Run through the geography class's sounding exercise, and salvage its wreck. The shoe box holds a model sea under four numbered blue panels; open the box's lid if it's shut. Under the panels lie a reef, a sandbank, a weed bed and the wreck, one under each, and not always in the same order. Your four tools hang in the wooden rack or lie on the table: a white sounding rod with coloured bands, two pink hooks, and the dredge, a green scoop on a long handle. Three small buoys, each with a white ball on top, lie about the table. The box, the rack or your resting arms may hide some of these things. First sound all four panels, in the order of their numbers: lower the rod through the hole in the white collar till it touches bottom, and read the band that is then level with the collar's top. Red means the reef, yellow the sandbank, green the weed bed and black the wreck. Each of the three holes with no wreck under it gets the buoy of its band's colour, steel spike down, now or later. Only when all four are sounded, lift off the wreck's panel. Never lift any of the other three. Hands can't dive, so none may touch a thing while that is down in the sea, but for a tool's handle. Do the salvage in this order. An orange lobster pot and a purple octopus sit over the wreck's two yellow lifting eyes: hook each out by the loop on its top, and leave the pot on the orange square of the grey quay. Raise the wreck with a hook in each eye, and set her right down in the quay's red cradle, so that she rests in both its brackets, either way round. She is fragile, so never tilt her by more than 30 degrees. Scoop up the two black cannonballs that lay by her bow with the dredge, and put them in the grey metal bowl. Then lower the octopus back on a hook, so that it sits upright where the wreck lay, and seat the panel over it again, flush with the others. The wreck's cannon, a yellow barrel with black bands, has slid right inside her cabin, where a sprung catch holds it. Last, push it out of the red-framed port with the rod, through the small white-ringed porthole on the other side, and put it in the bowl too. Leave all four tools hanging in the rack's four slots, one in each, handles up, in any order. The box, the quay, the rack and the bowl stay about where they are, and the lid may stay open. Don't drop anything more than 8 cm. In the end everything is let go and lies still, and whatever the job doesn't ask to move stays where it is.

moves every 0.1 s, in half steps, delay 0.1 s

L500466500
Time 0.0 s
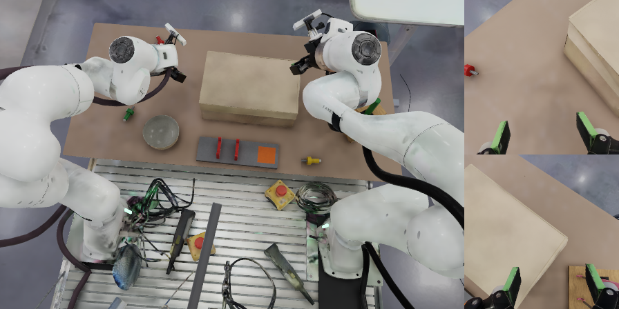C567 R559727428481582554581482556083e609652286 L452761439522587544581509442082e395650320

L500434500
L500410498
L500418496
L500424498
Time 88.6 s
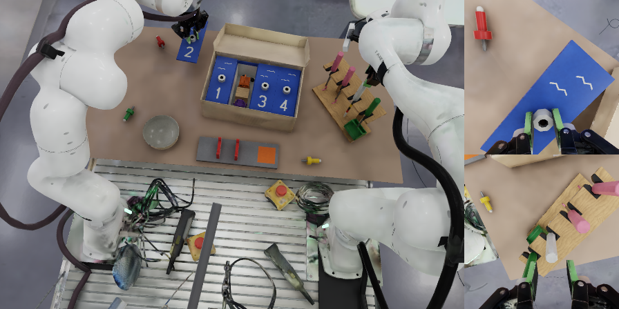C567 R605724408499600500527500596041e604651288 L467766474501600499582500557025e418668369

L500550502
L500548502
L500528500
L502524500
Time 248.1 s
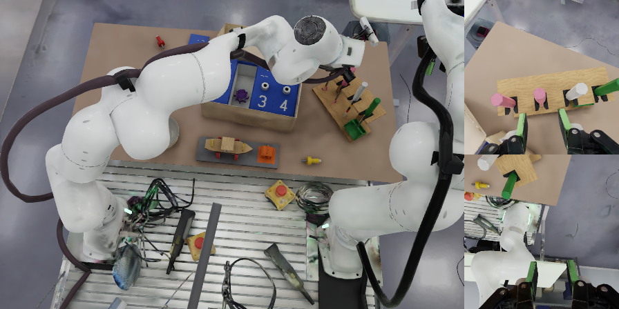C567 R636693394509587452598502522041e605647316 L590726418550582528548500412040e450675350

hold
hold
hold
hold
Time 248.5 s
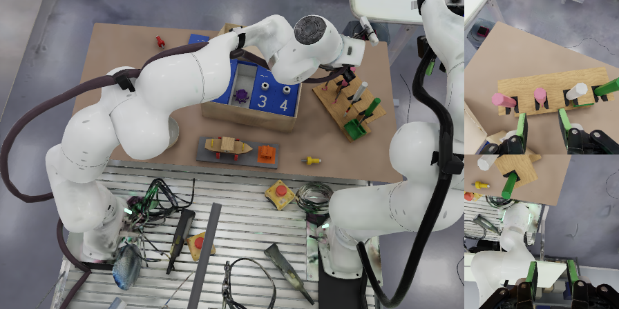C567 R636693394509587452598502522041e605647316 L590726418550582528548501412040e448674351

hold
L477506527498494504500e494498506
L413524595491480511500e477492525
L321542674481460521500e450482547
L235554714471444528500e425474558
L330530621481466517500e450484535
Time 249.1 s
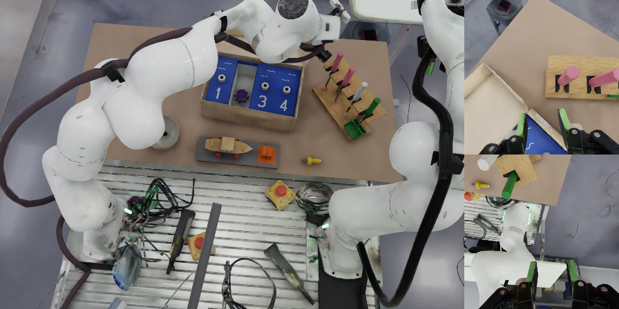C567 R636693394509587452598502522041e605647316 L550735453528592528572499431040e440671358

L309532600477464515500e445482529
L235546600467444520500e429478528
L263532603475460517500e433482528
L291514557476466509500e435482517
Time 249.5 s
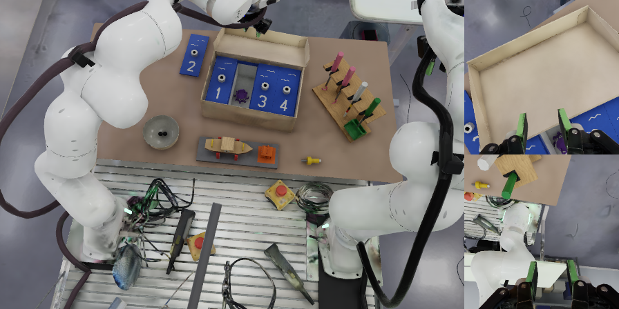C567 R636693394509587452598502522041e605647316 L504740474511598517589498455040e428668363

L306528508471454514500e450486507
L237526532469452516500e429482512
L337504515480474503500e448486505
L477502485492494502500e492496498
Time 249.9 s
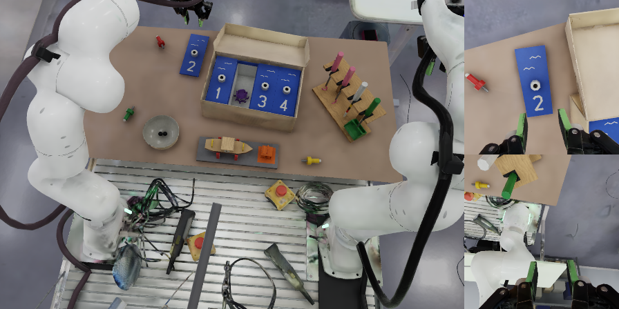C567 R636693394509587452598502522041e605647316 L464744476500600500598500482040e417665366

L520504493
L500502504
L494500504
hold
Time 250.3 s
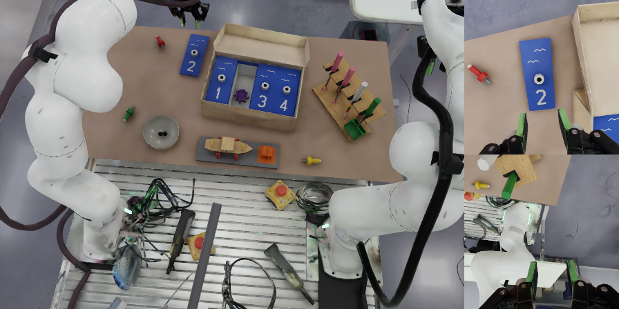C567 R636693394509587452598502522041e605647316 L466745475500600500598500483040e416664365

hold
hold
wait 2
L500520502
L500540502
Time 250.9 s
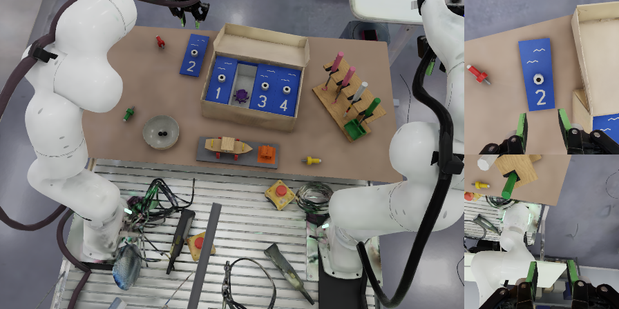C567 R636693394509587452598502522041e605647316 L467747475500600500598500482040e416665366

L500554500
L500550500
L500546500
L500548500
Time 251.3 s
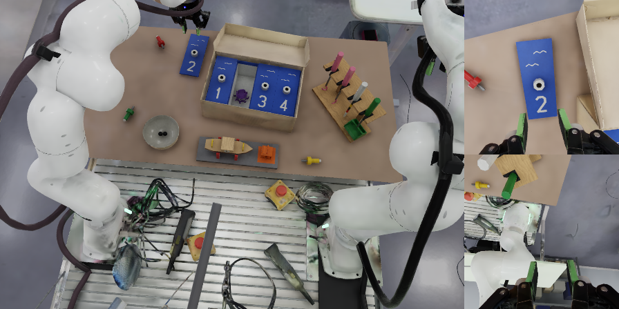C567 R636693394509587452598502522041e605647316 L467756475500600500598500482040e417666367

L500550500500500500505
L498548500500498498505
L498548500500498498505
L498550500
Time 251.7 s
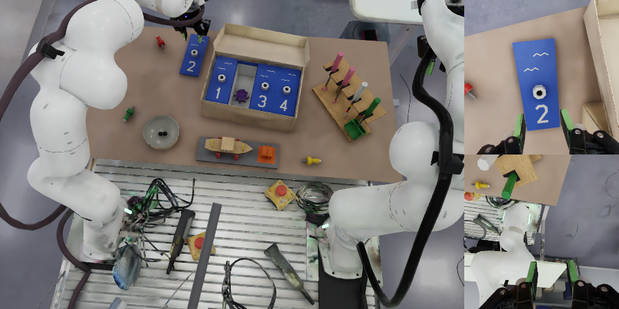C567 R636693394509587452598502522041e605647316 L467767475501600499599499483046e418668369

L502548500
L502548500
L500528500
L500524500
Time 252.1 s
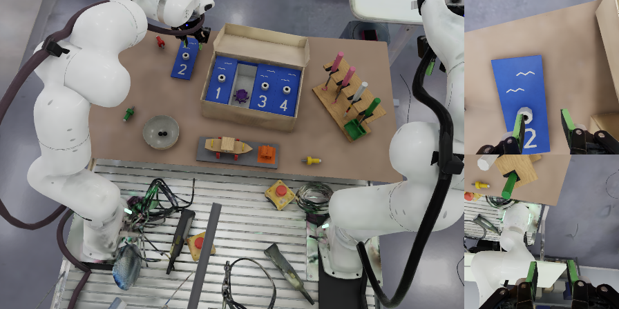C567 R636693394509587452598502522041e605647316 L467776475501600499599499483047e419670372

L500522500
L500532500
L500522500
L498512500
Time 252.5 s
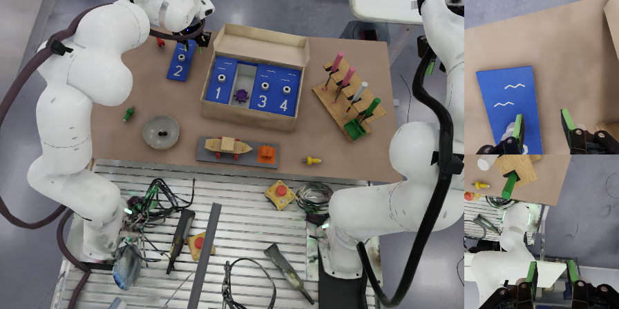C567 R636693394509587452598502522041e605647316 L467781475501600499599499483047e419671373

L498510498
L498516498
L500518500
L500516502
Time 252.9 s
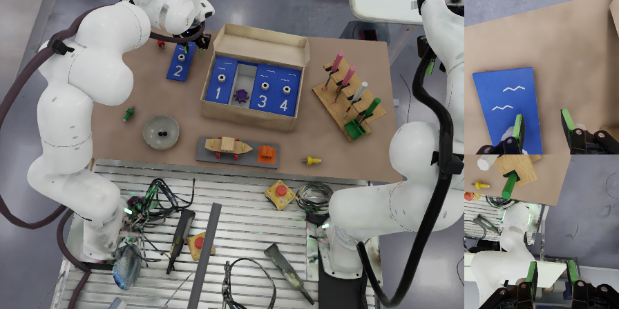C567 R636693394509587452598502522041e605647316 L467784475501600499599499483047e420672374

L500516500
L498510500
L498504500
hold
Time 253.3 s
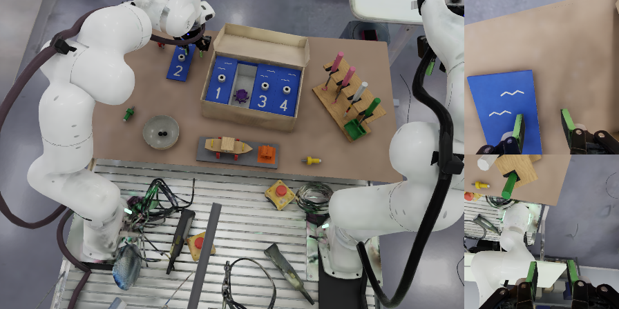C567 R636693394509587452598502522041e605647316 L467785475501600499599499483047e420672374

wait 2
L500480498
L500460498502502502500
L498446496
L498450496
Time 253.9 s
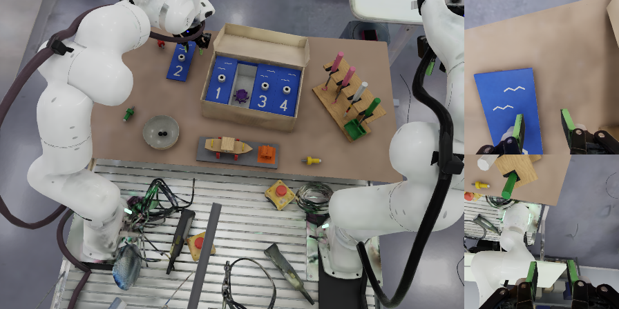C567 R636693394509587452598502522041e605647316 L467778475501600501598499482047e419670373

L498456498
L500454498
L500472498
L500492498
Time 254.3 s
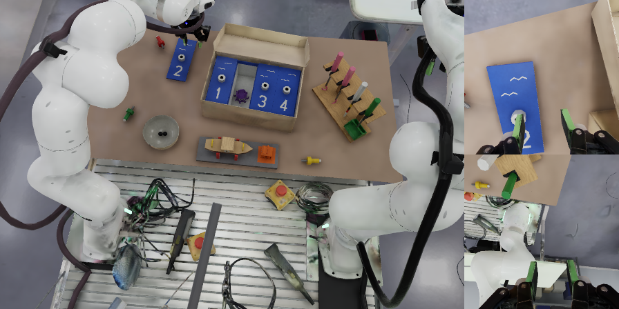C567 R636693394509587452598502522041e605647316 L467769475501600501598499482047e418668370

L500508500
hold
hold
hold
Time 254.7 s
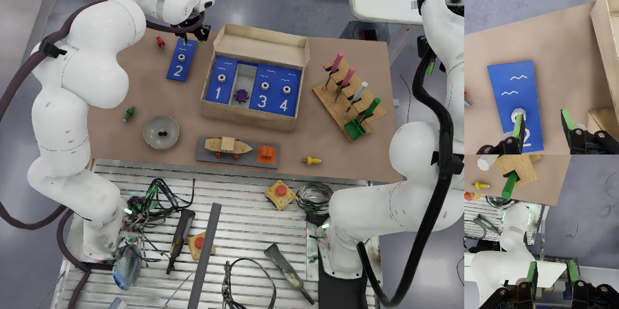C567 R636693394509587452598502522041e605647316 L467770475501600500598500482047e417667369

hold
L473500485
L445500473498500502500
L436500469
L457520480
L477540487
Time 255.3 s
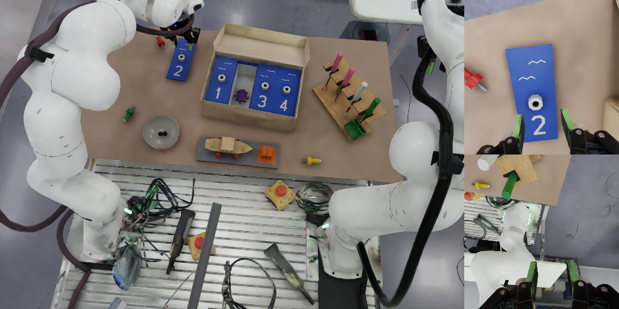C567 R636693394509587452598502522041e605647316 L456771470499600499598501482047e414664366

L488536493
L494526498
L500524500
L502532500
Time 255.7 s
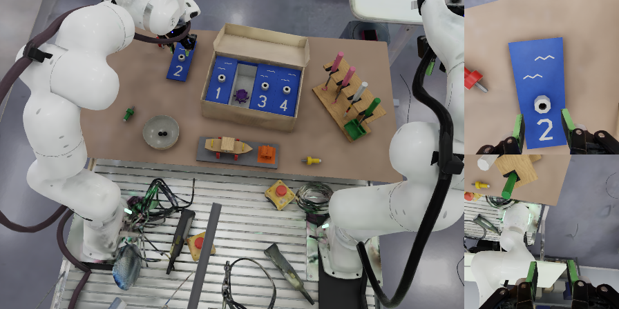C567 R636693394509587452598502522041e605647316 L454778469499600499598501482047e414664366

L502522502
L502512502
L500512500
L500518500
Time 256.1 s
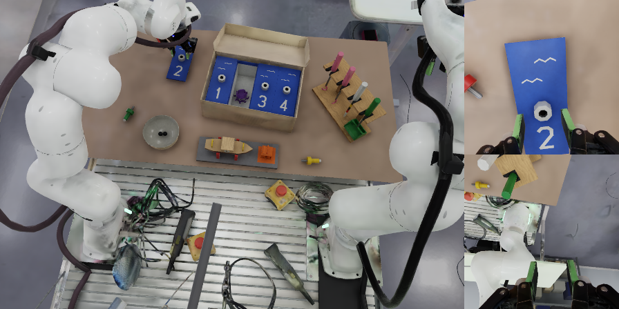C567 R636693394509587452598502522041e605647316 L454781469499600499598501482047e415666368

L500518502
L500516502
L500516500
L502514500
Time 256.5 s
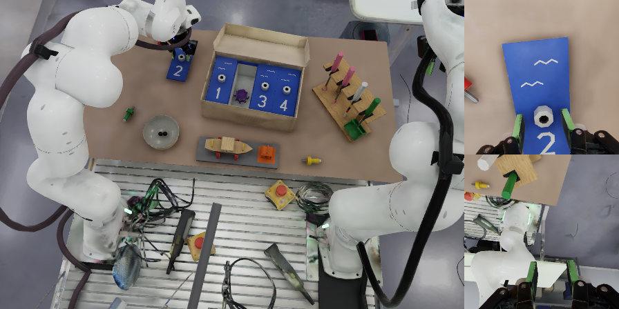C567 R636693394509587452598502522041e605647316 L454785469499600499598501482047e415666369

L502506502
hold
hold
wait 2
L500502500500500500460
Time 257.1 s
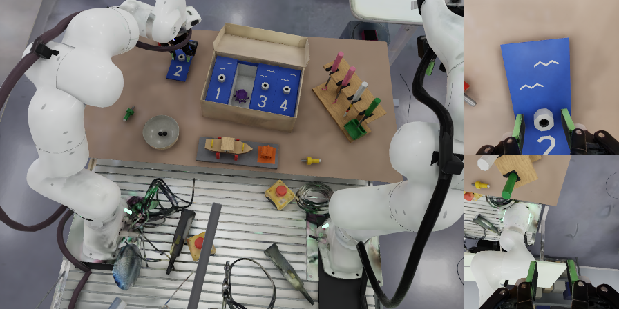C567 R636693394509587452598502522041e605647316 L454785469499600500598501482047e415667369

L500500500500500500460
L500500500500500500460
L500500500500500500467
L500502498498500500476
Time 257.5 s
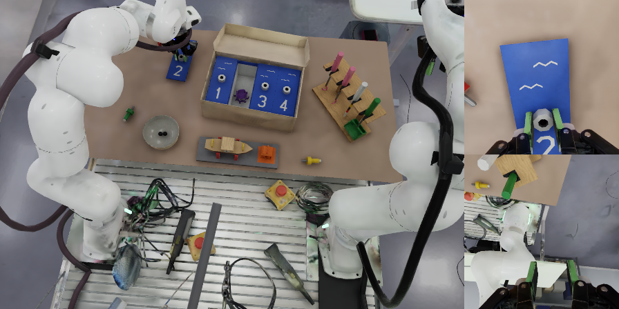C567 R636693394509587452598502522041e605647316 L455785469500600500598500482025e415667369

L500502498498500500476
L500502498498500500476
hold
hold
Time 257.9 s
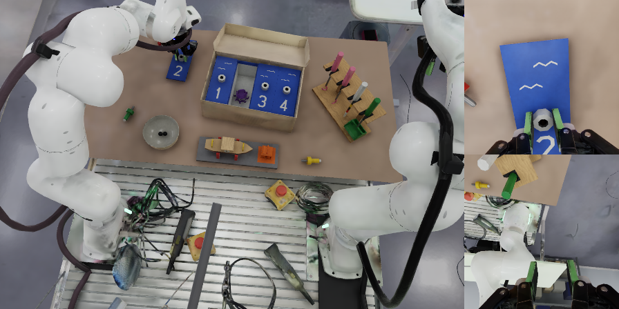C567 R636693394509587452598502522041e605647316 L454785469499600499598500482025e415666368

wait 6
L498472498
L498442498
L500412502502500500490
L500406502
L500406502
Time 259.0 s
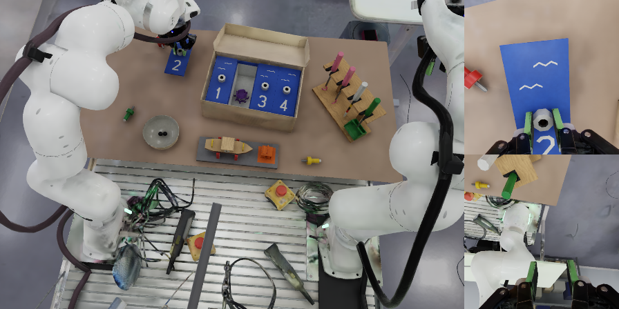C567 R636693394509587452598502522041e605647316 L454772469500600499598500482025e413663364

L498396502
L500384502
L500386500
L500392502
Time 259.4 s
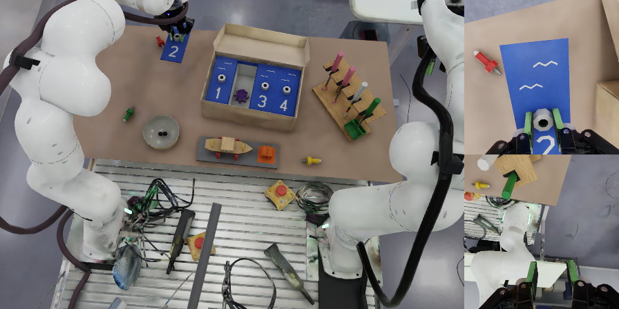C567 R636693394509587452598502522041e605647316 L454750469500600499598500482025e411660359

L500392502
L500388502
L500388502
L500432502
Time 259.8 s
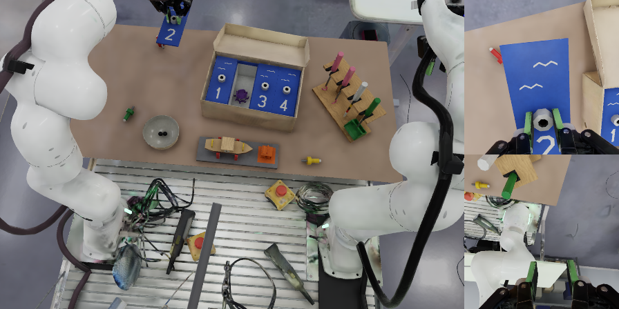C567 R636693394509587452598502522041e605647316 L454728469500600499598500482025e410659357

L500478502
L500506502
hold
L500488500
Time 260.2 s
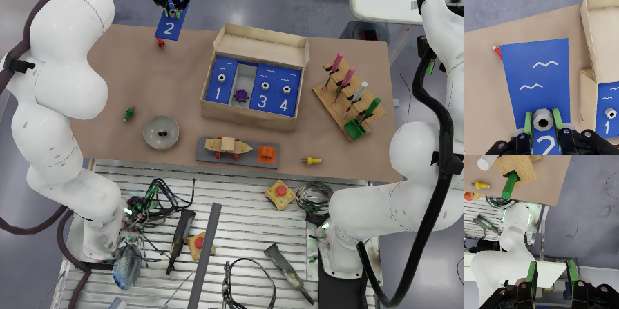C567 R636693394509587452598502522041e605647316 L454726469499600499598500482025e410659357

L500492500
hold
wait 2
L530510490e506500496
L606542458e524500493
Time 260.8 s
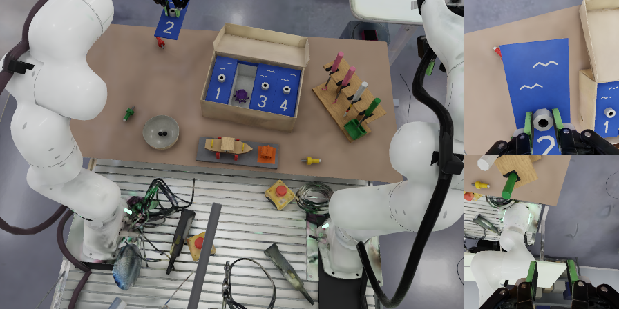C567 R636693394509587452598502522041e605647316 L456726468499600499598500482025e412659356

L697582408e545502484
L745608359e559504475
L726606334e556502469
L670584343502500498490e542500468
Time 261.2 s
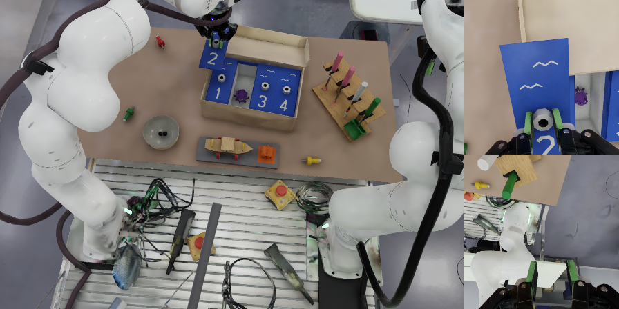C567 R636693394509587452598502522041e605647316 L501745441499600499598501482025e421660353

L599554393e523500477
L532520462e505498490
L494500506
L494496508
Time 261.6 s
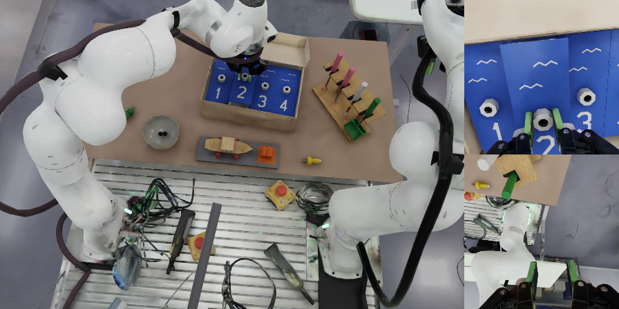C567 R636693394509587452598502522041e605647316 L513752428500600500598500482025e425660350

L502500496
L502500496
hold
hold
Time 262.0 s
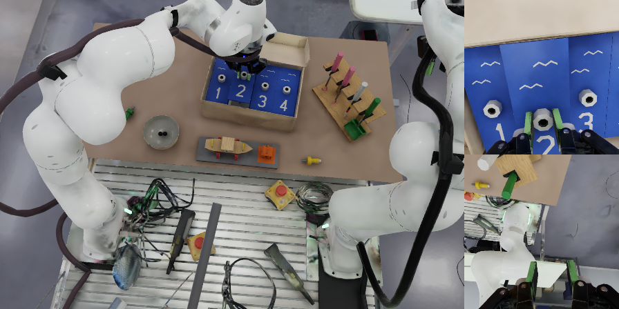C567 R636693394509587452598502522041e605647316 L513752428500600499598500482025e425660350

L500504498
L500510500
L500514500
L500514502500498498490
L500514500
L500514500
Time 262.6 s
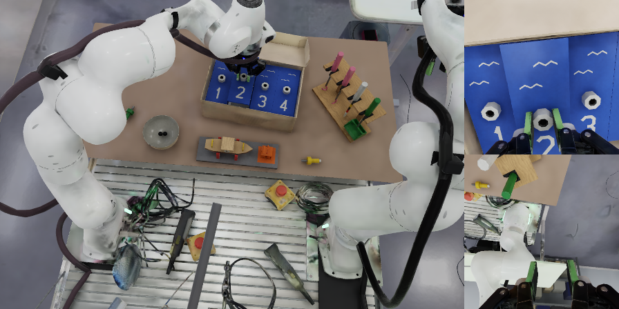C567 R636693394509587452598502522041e605647316 L513755428500600499598499483025e425660350

L502512500
L504514502
L502514502
L502514500
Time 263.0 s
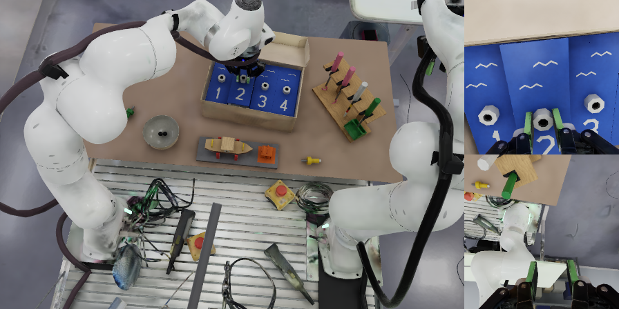C567 R636693394509587452598502522041e605647316 L513758428500600499598499483025e426660350

L500512500
L502512502
L502512502
L502514502
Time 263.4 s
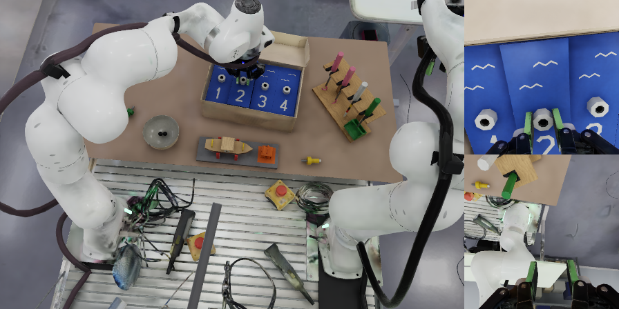C567 R636693394509587452598502522041e605647316 L513760428500600499598499483025e426660351

L500514500
L500512502
L502510502
L502506502
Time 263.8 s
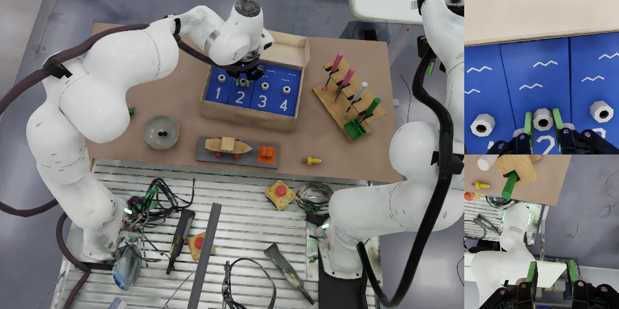C567 R636693394509587452598502522041e605647316 L513762428501600499598499483025e427661351

L500504500
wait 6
L500500500
hold
hold
hold
L500500500500500500522
L500500500500500500522
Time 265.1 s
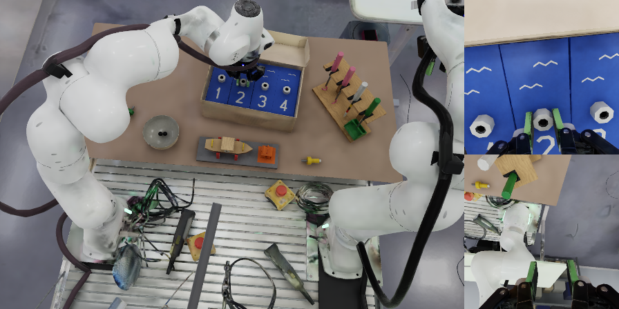C567 R636693394509587452598502522041e605647316 L513762428501600499598499483025e427661351

L500500500500500500522
L500498500500500500513
hold
hold
